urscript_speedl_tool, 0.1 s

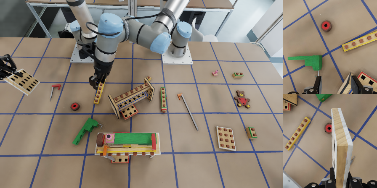R -539 501 368, 30 95 12, -75 31 -58, 17. L -184 546 363, -32 94 -14, 40 27 88, 51. Camera 809, 4 87 50, 100 -4 0

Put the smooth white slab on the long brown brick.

speedl(in_tool([0.038, -0.030, 0.009, 0.08, 0.21, -0.23]), a=5) # right
rq_move(255) # right
speedl(in_tool([0.011, -0.012, -0.024, 0.02, 0.24, -0.15]), a=5) # left
rq_move(109) # left
